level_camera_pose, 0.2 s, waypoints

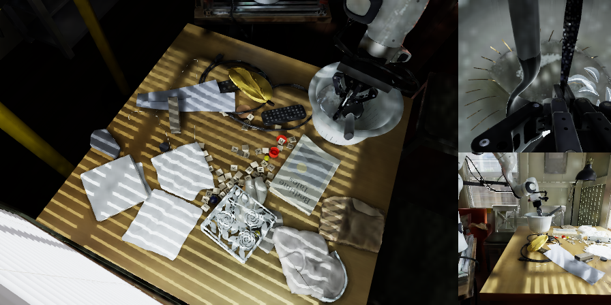R 339 711 517, -16 96 -23, -84 -1 54, 7. Camera 834, 0 89 45, 100 0 0
R585678379484596477416499554007

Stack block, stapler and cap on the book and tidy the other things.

R587682382486596476414500551000
